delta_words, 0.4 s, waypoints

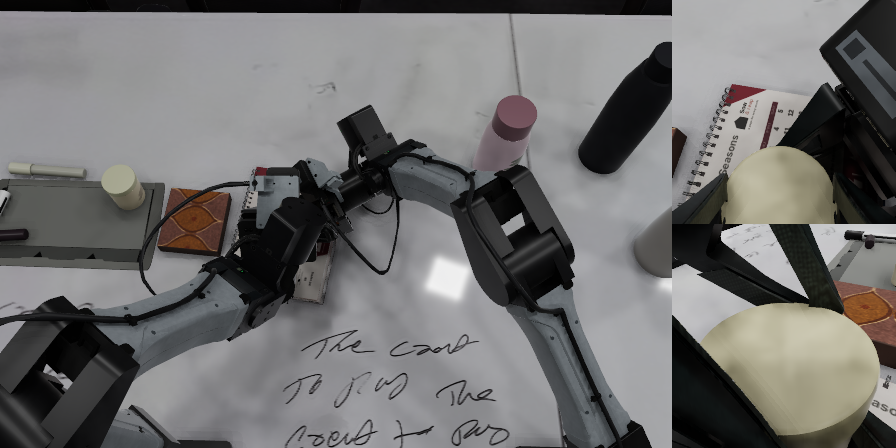R -90 860 397, -89 22 -41, -41 2 91, 49. L -90 812 395, -2 59 81, 100 1 1, 51. Camera 900, -1 91 42, 100 1 0

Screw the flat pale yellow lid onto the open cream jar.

R down 2 near 1 tipaway 0 close 42 L right 10 up 3 away 4 tipaway 2 cw 7 tipright 1 close 4
